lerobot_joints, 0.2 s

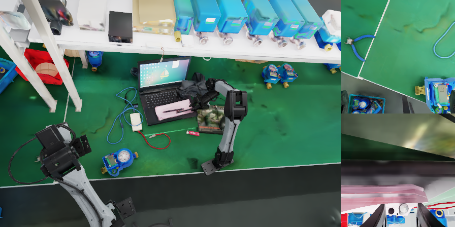R joints -20 127 89 -65 -39 70, 375 -334 42, 5 65 -76, -100 8 0, 31. L joints 13 76 99 -83 5 11, 275 358 325, 49 2 -87, 2 -100 -1, 98. Camera -47 223 1095, 36 -34 -87, -43 -89 17
{"right_j1.pos": -20.2, "right_j2.pos": 126.5, "right_j3.pos": 88.7, "right_j4.pos": -65.4, "right_j5.pos": -39.0, "right_j6.pos": 69.9, "right_grip.pos": 31, "left_j1.pos": 13.4, "left_j2.pos": 76.4, "left_j3.pos": 98.9, "left_j4.pos": -83.4, "left_j5.pos": 5.4, "left_j6.pos": 11.1, "left_grip.pos": 100}

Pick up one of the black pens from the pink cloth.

{"right_j1.pos": -20.1, "right_j2.pos": 126.6, "right_j3.pos": 88.6, "right_j4.pos": -65.4, "right_j5.pos": -38.4, "right_j6.pos": 70.0, "right_grip.pos": 0, "left_j1.pos": 13.4, "left_j2.pos": 76.4, "left_j3.pos": 98.9, "left_j4.pos": -83.4, "left_j5.pos": 5.4, "left_j6.pos": 11.1, "left_grip.pos": 100}
